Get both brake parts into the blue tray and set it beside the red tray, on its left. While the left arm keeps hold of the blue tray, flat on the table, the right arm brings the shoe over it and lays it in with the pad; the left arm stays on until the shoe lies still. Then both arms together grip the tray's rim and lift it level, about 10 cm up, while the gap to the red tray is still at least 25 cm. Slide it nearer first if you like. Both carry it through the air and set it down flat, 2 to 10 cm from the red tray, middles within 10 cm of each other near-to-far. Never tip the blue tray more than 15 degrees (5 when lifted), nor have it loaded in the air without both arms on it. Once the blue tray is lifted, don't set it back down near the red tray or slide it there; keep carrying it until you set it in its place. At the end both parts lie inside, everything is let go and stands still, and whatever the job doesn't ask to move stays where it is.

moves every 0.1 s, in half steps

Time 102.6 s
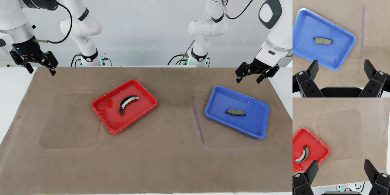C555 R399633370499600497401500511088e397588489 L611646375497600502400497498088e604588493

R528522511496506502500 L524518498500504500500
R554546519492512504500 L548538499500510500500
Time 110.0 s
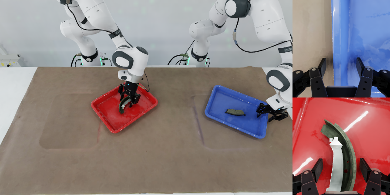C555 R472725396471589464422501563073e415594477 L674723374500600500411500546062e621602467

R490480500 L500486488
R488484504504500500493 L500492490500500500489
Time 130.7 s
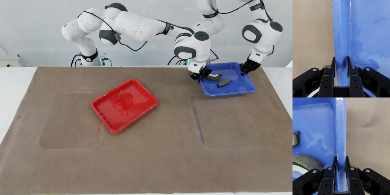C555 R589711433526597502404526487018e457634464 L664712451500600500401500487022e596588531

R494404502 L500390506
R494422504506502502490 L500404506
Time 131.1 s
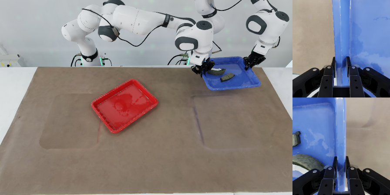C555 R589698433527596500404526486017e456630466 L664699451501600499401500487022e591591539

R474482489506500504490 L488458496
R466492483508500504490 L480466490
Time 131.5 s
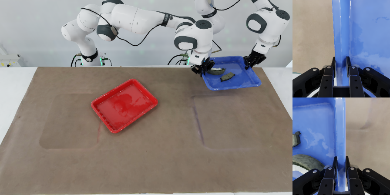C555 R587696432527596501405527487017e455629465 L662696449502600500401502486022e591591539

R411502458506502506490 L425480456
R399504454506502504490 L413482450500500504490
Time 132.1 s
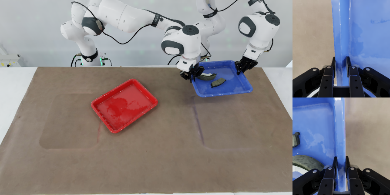C555 R569695419526597501404526488018e440617460 L644695436502600499401502488022e592591539

R393506456 L405490444
R395506454 L407492440
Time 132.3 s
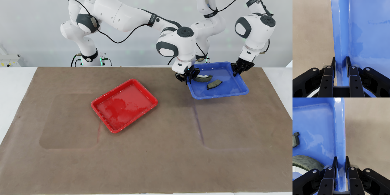C555 R562696415525597501404525489018e436614460 L637695433502600499401502488022e592591539

R397510454504502502490 L407498436502500506490
R397512454 L409502434502500506490
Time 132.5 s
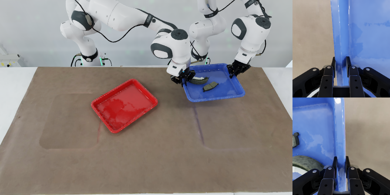C555 R555696411525597501404525489018e432611460 L630695428503600499401502489022e592590537

R401524456504504502490 L411516434502500506490
R403532456 L415526436504500508490
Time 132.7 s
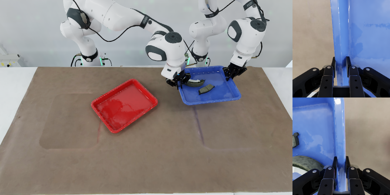C555 R549698407525597501404525490018e428609460 L624696424503600498401503490022e593589534

R415550464 L425544442504500508490
R427564470 L435560449504500508490
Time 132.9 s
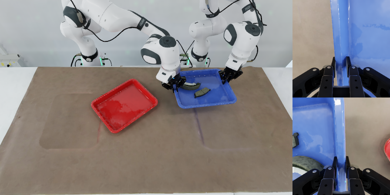C555 R543701404525597501404525491018e426608459 L619700420503600498400503491022e594588530

R446570483 L455566463504498508490
R462570491504500500490 L469566475504498508490
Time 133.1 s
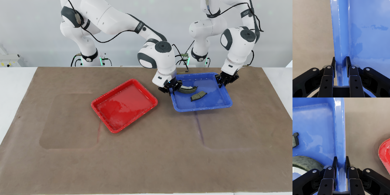C555 R539706402525597500403525492018e424608459 L615705417502600499400502492022e596587525

R478558498 L484556486504496506490
R488548500 L494546494502494506490
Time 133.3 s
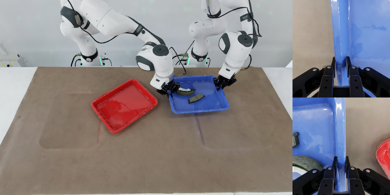C555 R537710402525597500403525493018e424608458 L614709416502600499400502494022e597586520

R496532500 L498528498502492506490
R500520498 L502514502502492506490
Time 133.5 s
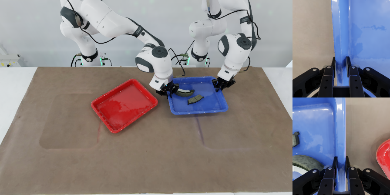C555 R537712403525597500403525493018e424609458 L613711416502600500400502494022e597586518

R500510496 L502504502500492506490
R502508494 L504500502500492504490
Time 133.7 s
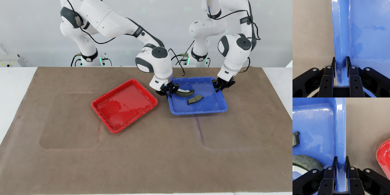C555 R537713403525597501403525493018e424609458 L613712416502600500400502494022e597586518

R502506494 L504500502500492504490
R502506494 L504500502500492504490
R502506494 L504500502500492504490
R502506494 L504500502500492504490
R504518496 L502512502500492504490
R506530496 L500526502500492504490
R506538496 L500534504500492506490
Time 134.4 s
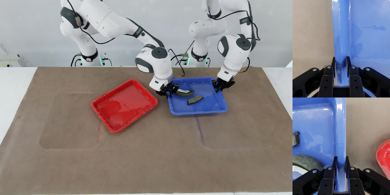C555 R537714403525597501403525493018e424609458 L613713415502600499400502494022e597586517

R508544496 L500538504502492506490
R508542496 L500536504502492506490
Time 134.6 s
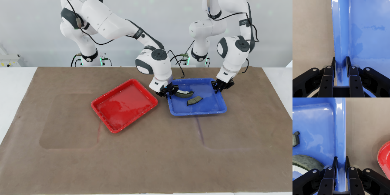C555 R537716403525597501403525493018e425610457 L613716416502600499400501494022e598586515

R508536494 L500530502502492504490
R508530492 L502524502502492504490
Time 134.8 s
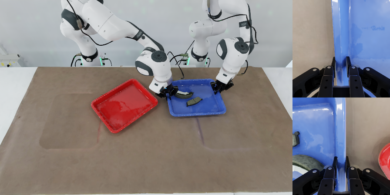C555 R537718403525597502403525494018e425611456 L613718416501600500400501494022e598586514

R508526492 L502520502502492504490
R510522494 L502516502502492504490
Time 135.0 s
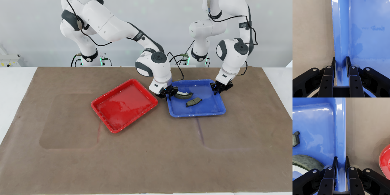C555 R537719403525597502403525494018e425611456 L613719415501600500400501494022e598586512

R510520494 L502514504500490504490
R510520494 L502512504500490504490
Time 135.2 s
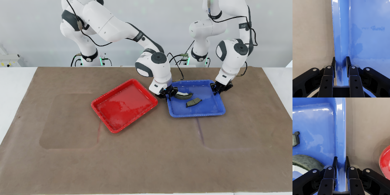C555 R537720403525597502403525494018e425611456 L613720415501600500400501494022e599586512

R510518494 L502512504500492504490
R510516494 L502508504502492504490
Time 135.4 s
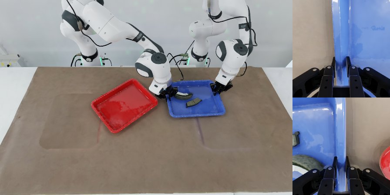C555 R537720403525597502403525493018e425611456 L613720415501600499400501494022e599586512

R510514494 L502506504502492504490
R510512494 L502506504502492504490
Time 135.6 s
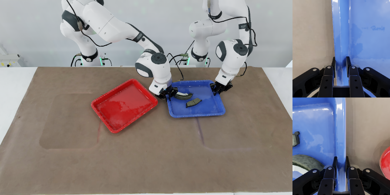C555 R537721403525597502403525493018e425611456 L613720416501600499400501494022e599586511

R510512494 L502504504502492504490
R510512494 L502504504502492504490
R510512494 L502504504502492504490
R510512494 L502504504502492504490
R510512494 L502504504502492504490
R510512494500496500534 L502504504502492504530
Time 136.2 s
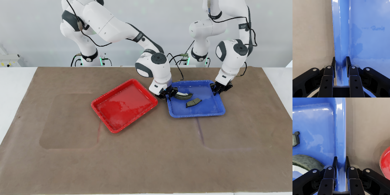C555 R537721403525597502403525493018e425611456 L613720415501600499400501494022e599586511

R510512494500496500534 L502504504502492504530
R510512494500496500534 L502504504502492504530
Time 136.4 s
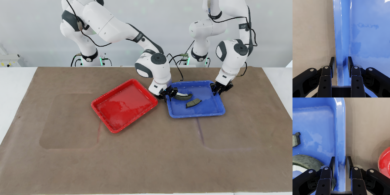C555 R536721402524597501403524493033e425612455 L614720415501600499400501493035e599586511

R514508498502496500525 L500504504502492504523
R520478504502496498513 L494476504502494504511
